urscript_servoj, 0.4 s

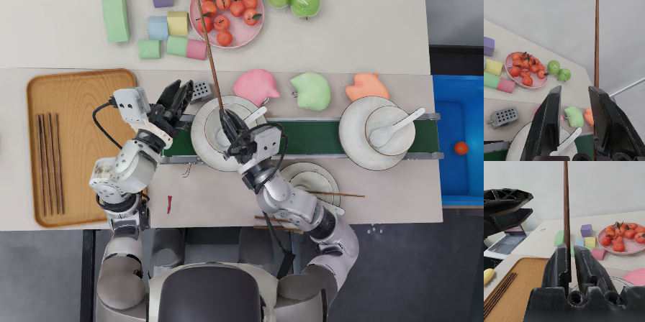R joints -32 -40 23 -39 77 24 -35, 326 -20 259, 85 52 -9, 46 -81 -36, 6. L joints -49 13 13 -25 -102 56 68, 368 53 303, 88 -42 -21, -20 -75 64, 26. Camera 162 1 934, 12 -8 -99, 0 -100 8
servoj([-0.5658, -0.6935, 0.3976, -0.6854, 1.3435, 0.4155, -0.6174]) # right
rq_move(238) # right
servoj([-0.8479, 0.2212, 0.2333, -0.4386, -1.7879, 0.9796, 1.1878]) # left
rq_move(178) # left

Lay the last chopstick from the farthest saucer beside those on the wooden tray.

servoj([-0.5929, -0.6432, 0.4205, -0.6546, 1.3076, 0.3843, -0.5769]) # right
rq_move(255) # right
servoj([-0.9154, 0.1485, 0.2169, -0.4514, -1.7988, 0.9866, 1.2394]) # left
rq_move(176) # left
